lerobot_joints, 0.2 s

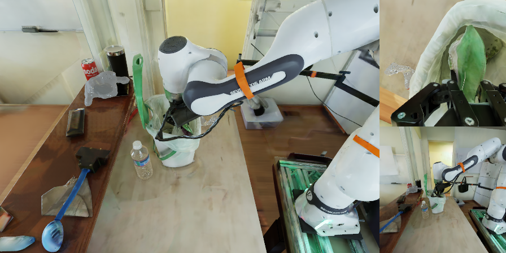R joints -32 1 23 -118 -16 120 52, 541 -144 201, -2 -23 -97, 81 57 -15, 25. Camera 439 406 726, 10 -71 -69, -99 -14 0
{"j1.pos": -32.2, "j2.pos": 1.1, "j3.pos": 22.5, "j4.pos": -118.1, "j5.pos": -16.1, "j6.pos": 119.6, "j7.pos": 51.9, "grip.pos": 29}

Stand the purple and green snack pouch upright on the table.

{"j1.pos": -32.2, "j2.pos": 0.4, "j3.pos": 22.5, "j4.pos": -117.5, "j5.pos": -15.2, "j6.pos": 118.8, "j7.pos": 51.5, "grip.pos": 0}
